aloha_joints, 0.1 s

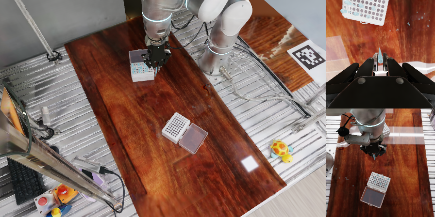R joints -18 11 31 140 8 40 107, 345 -16 167, 1 0 -100, -99 15 -1, 9. Camera 633 541 1001, -23 -39 -89, -88 48 2
[-0.306, 0.194, 0.541, 2.441, 0.135, 0.706, 1.864, 0.09]

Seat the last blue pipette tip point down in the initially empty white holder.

[-0.389, 0.215, 0.442, 2.477, 0.133, 0.705, 1.798, 0.00]
